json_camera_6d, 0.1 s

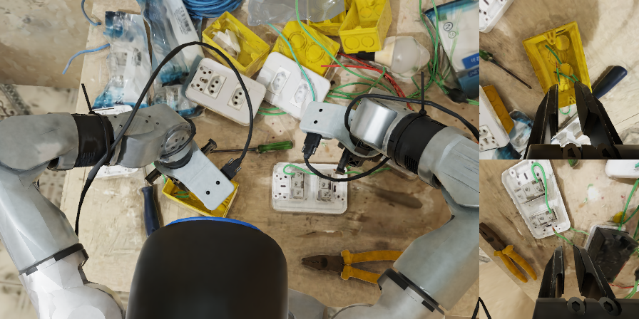R 174 -3 829, 0 31 95, 41 -87 28, 12. L -75 33 842, 12 40 91, -69 69 -22, 17. Camera 883, 0 -30 -95
{"right": {"position": [0.174, -0.003, 0.829], "rotation": [-0.913, -0.388, 0.126, 0.408, -0.869, 0.279], "gripper": 0.012}, "left": {"position": [-0.075, 0.033, 0.842], "rotation": [0.712, 0.601, -0.363, -0.692, 0.689, -0.216], "gripper": 0.017}}

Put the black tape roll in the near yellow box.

{"right": {"position": [0.174, -0.002, 0.829], "rotation": [-0.913, -0.389, 0.125, 0.408, -0.869, 0.279], "gripper": 0.011}, "left": {"position": [-0.073, 0.022, 0.844], "rotation": [0.687, 0.626, -0.369, -0.715, 0.675, -0.184], "gripper": 0.017}}
